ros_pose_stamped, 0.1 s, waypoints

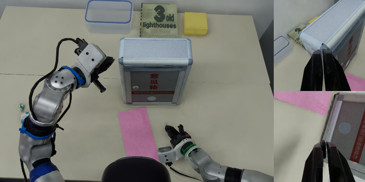R 296 -102 56, 76 43 -49, 40 29 87, 5. L 399 76 312, 68 -63 -36, -72 -65 -23, 0. Camera 2 3 870, 48 0 -88, 0 -100 0
right_pose: {position: {x: 0.2964, y: -0.1019, z: 0.0557}, orientation: {x: 0.411, y: 0.759, z: 0.429, w: 0.265}}
right_gripper: {position: 0.0046}
left_pose: {position: {x: 0.3992, y: 0.0762, z: 0.3123}, orientation: {x: 0.724, y: -0.395, z: 0.548, w: 0.139}}
left_gripper: {position: 0.0000}

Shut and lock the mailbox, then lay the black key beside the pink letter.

right_pose: {position: {x: 0.2885, y: -0.1139, z: 0.0377}, orientation: {x: 0.425, y: 0.767, z: 0.420, w: 0.234}}
right_gripper: {position: 0.0000}
left_pose: {position: {x: 0.4011, y: 0.0772, z: 0.3157}, orientation: {x: 0.724, y: -0.396, z: 0.549, w: 0.134}}
